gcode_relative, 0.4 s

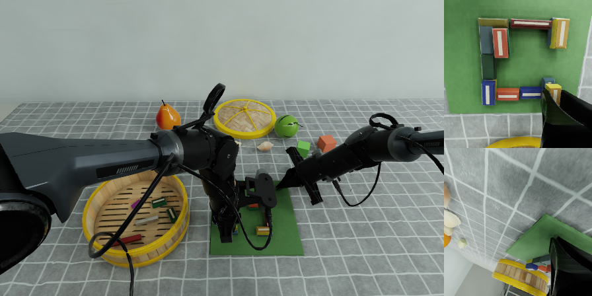R 382 -130 19, 10 60 -79, -89 -30 -34, 0. L 269 7 40, -1 -11 -99, -100 1 1, 15. Camera 4 27 507, 73 -1 -68, -1 -100 0

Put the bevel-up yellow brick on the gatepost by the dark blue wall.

T1 G91 G1 X0.9 Y0.7 Z1.9 A0.4 B-0.2 C-0.2 S0.0
T2 G91 G1 X0.5 Y-0.5 Z-0.6 A0.0 B0.0 C0.0 S9.1
